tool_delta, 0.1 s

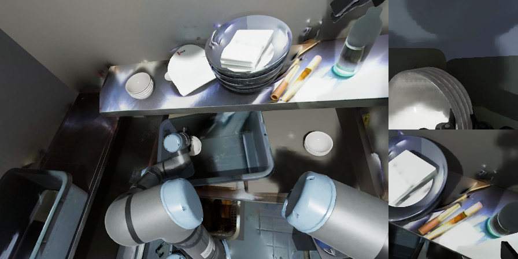R 264 331 444, -15 86 48, 97 3 25, 87. L -292 970 540, -2 86 51, -2 -51 86, 18. Camera 1062, -23 83 51, 96 26 0

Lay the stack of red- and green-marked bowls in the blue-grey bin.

L501501508500501500523
